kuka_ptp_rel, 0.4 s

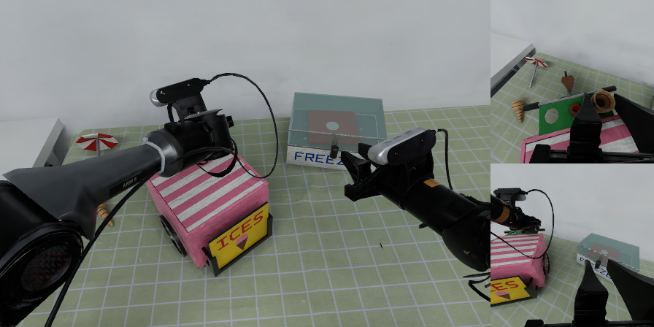R joints 13 88 -31 -21 -41 11, 392 -165 192, 85 45 -26, 47 -88 0, 33. L joints -34 117 -89 60 50 -95, 498 139 164, 72 29 -62, 38 -93 1, 41. Camera 17 9 606, 66 3 -75, 0 -100 -5

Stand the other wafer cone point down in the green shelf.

R: GRIP(33.7)
L: PTP_REL {A1 -2.45, A2 -2.85, A3 1.11, A4 -1.43, A5 3.08, A6 0.43}
L: GRIP(40.3)
